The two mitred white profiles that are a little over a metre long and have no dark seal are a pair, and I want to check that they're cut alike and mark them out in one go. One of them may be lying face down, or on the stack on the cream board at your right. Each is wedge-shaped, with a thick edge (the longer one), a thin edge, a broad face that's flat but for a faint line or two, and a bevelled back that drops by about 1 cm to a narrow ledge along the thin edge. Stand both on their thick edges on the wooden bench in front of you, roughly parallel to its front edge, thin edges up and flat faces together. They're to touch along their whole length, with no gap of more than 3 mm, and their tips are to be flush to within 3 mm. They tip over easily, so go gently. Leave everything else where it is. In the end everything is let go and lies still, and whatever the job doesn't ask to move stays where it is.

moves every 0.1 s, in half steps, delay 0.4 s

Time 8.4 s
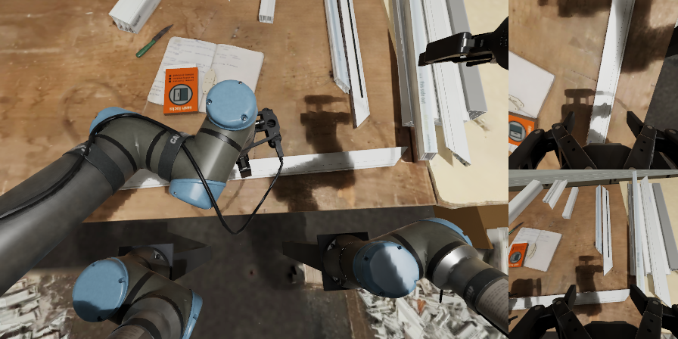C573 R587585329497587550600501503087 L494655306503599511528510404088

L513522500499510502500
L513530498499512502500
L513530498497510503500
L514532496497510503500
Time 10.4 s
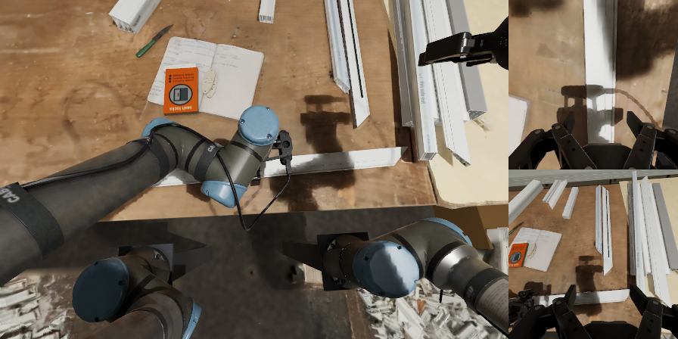C573 R587585329497587550600501503087 L503674305500600507511507401088

L500508500
L502508501
L502506499
L502506499
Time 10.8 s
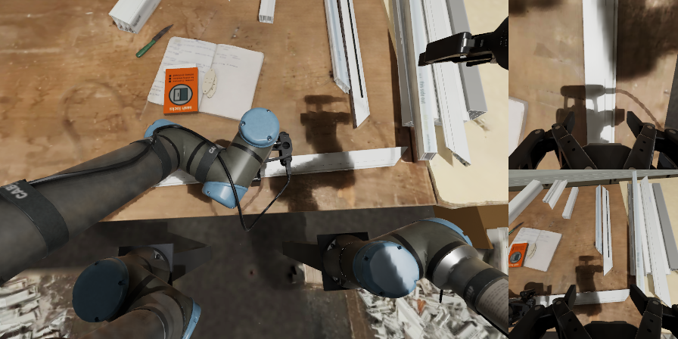C573 R587585329497587550600501503087 L503676304500600507511507401088

L501506498
L500508500
L500506500
L502506501
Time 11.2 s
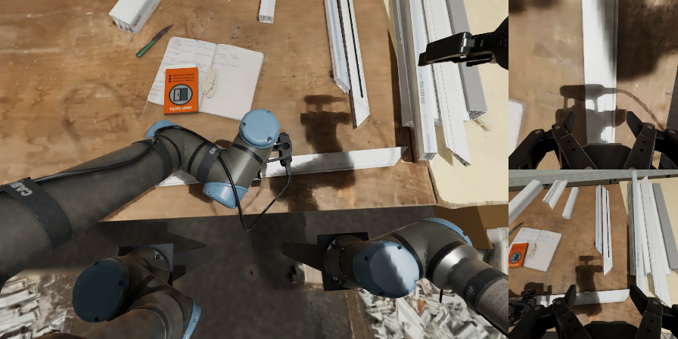C573 R587585329497587550600501503087 L503677304500600507511507401088

L502506501
L502508499
L501506498
L501504498
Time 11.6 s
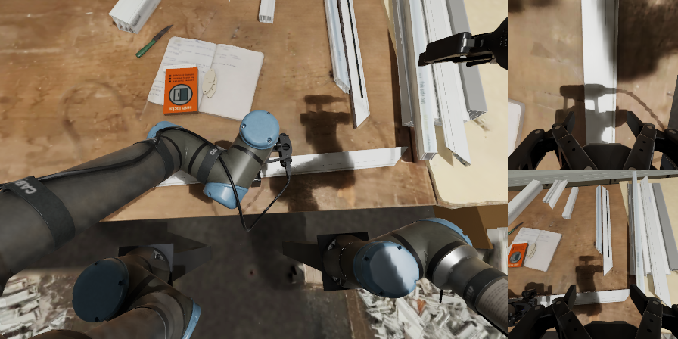C573 R587585329497587550600501503087 L503678304500600507511507401088

hold
hold
hold
hold
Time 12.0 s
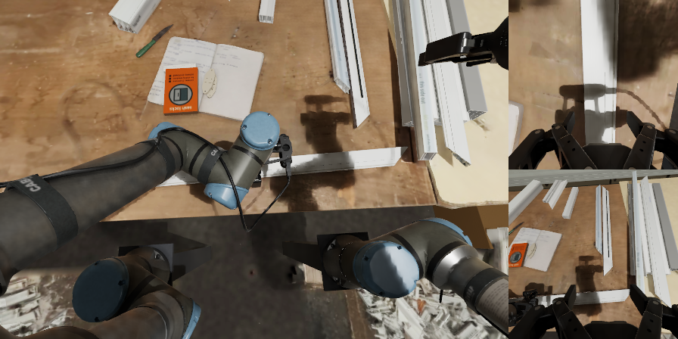C573 R587585329497587550600501503087 L503679304500600506511506401088

L500502500
L500504500
L500506500
L500508500
L500506500
L500506500
L500506500
L500508500
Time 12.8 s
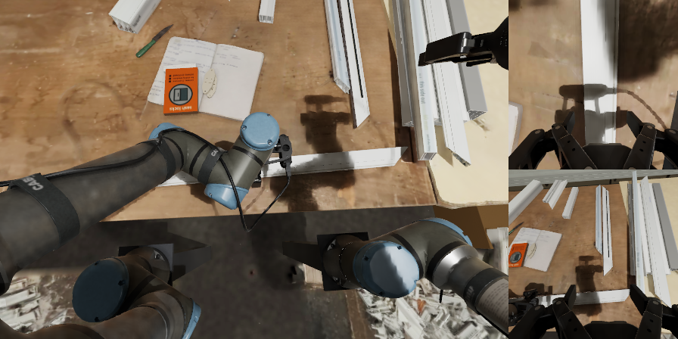C573 R587585329497587550600501503087 L503680304500600507511507401088

L498506499
L498506499
L498506499
L500506500
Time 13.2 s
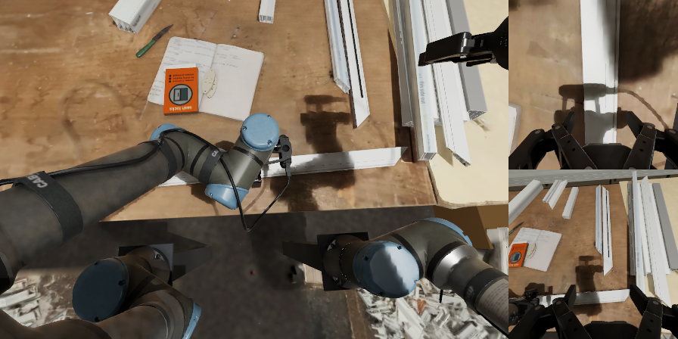C573 R587585329497587550600501503087 L503681305500600507511507401088

L500506500
L500506500
L500506500
L498506499
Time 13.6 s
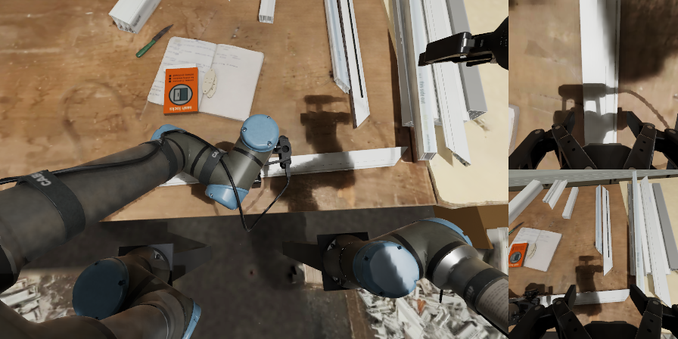C573 R587585329497587550600501503087 L503682305500600507511507401088

L498506499
L498508499
L499508502
L499506502
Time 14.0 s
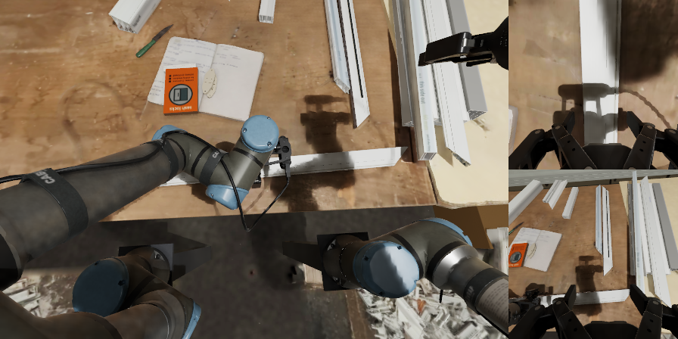C573 R587585329497587550600501503087 L503683305500600507511507401088

L499506502
L499504502
L499506502
L498506499
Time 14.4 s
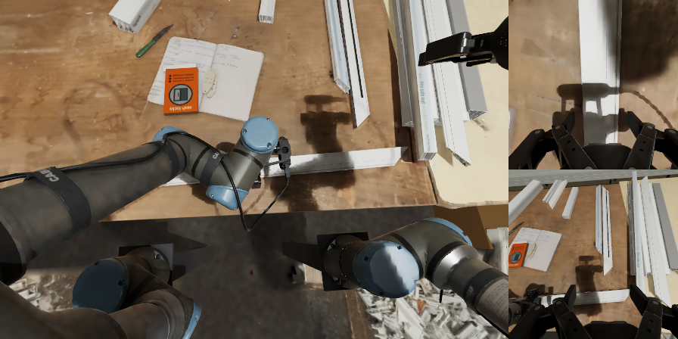C573 R587585329497587550600501503087 L503684305500600507511507401088

L498508499
L498506499
L498506501
L498506501
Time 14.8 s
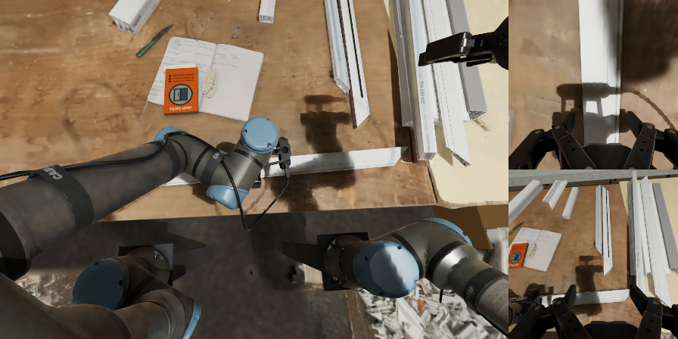C573 R587585329497587550600501503087 L504685305500600507511507401088

L498506501
L500506500
L500504500
L500504500
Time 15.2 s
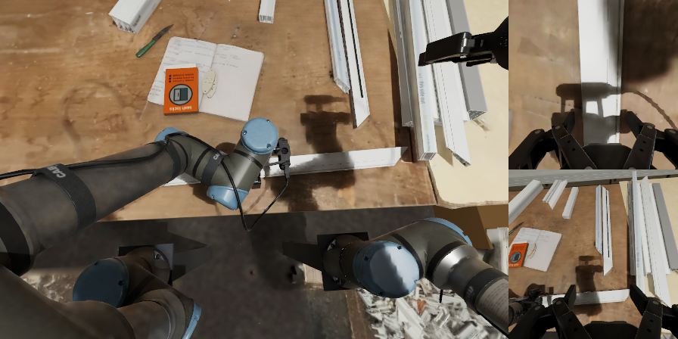C573 R587585329497587550600501503087 L503686305500600507511507401088

hold
hold
L498502499
hold
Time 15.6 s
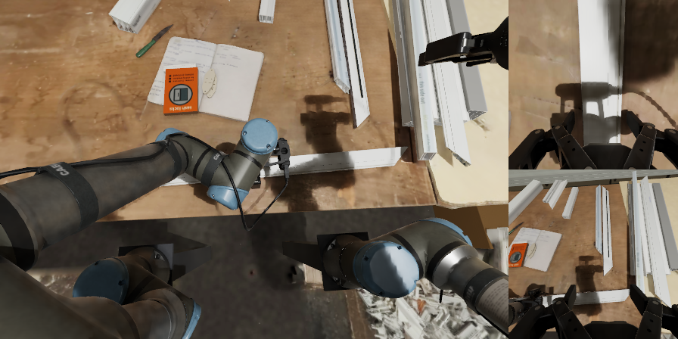C573 R587585329497587550600501503087 L503686305500600507511507401088

L498504499
hold
hold
L500502500
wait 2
L500502500
hold
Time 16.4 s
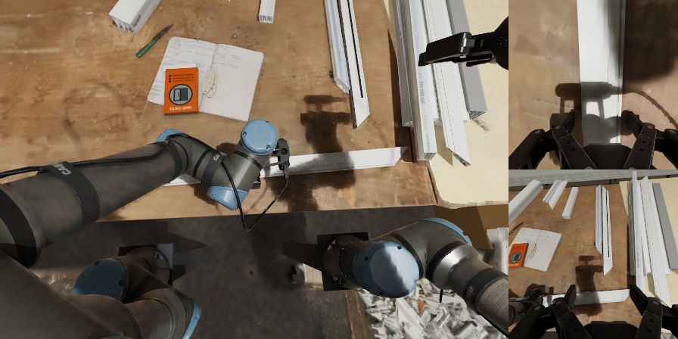C573 R587585329497587550600501503087 L503687305500600507511507401088

hold
L500502500
hold
hold
L500502500
hold
hold
L500502500
hold
hold
L500502500
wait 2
L500502500
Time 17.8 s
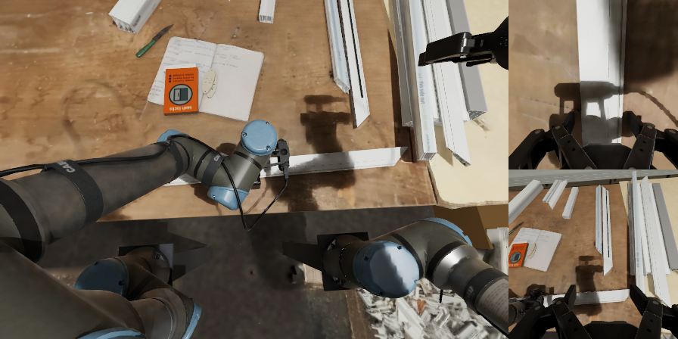C573 R587585329497587550600501503087 L503688305500600506511506401088

hold
hold
L499502502
hold
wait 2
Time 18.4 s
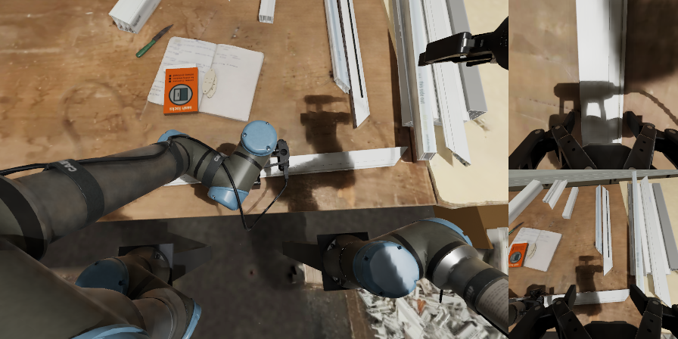C573 R587585329497587550600501503087 L503689305500600506511506401088

L500502500
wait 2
L500500500
hold
L500498500
hold
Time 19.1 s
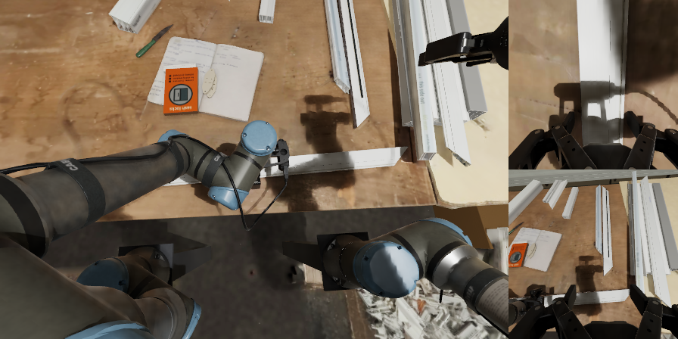C573 R587585329497587550600501503087 L503689305500600507511507401088

L500496500
L500492500
L500490500500500500491
L500490500500500500491
L502492501500500500483
L502492501500500500492
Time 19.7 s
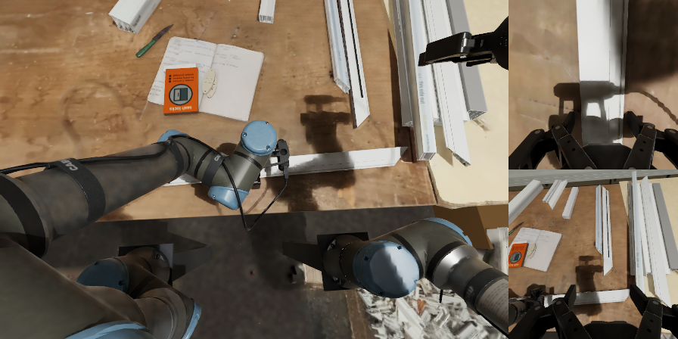C573 R587585329497587550600501503087 L503689305500600506511506401088

L502494501502500499485
L500496500502500499492
L500498500500500500460
L500498500500500500460
